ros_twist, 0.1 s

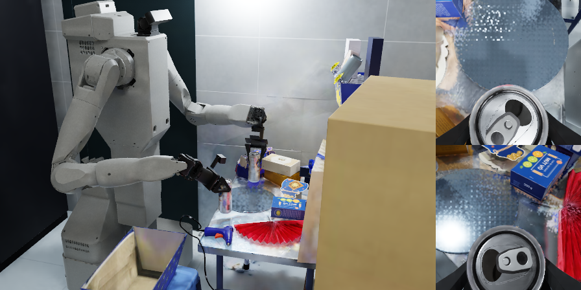R 499 -170 135, 57 57 -59, 71 -70 0, 51. L 528 157 135, 8 -58 -81, -99 -14 1, 51. Camera 1020 -1645 884, -33 88 -34, 94 35 0

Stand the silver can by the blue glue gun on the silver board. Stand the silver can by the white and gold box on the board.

right_twist: {linear: {x: 0.032, y: 0.070, z: 0.003}, angular: {x: 0.00, y: 0.00, z: 0.00}}
right_gripper: {position: 0.045}
left_twist: {linear: {x: 0.000, y: -0.010, z: -0.010}, angular: {x: 0.00, y: 0.00, z: 0.00}}
left_gripper: {position: 0.046}
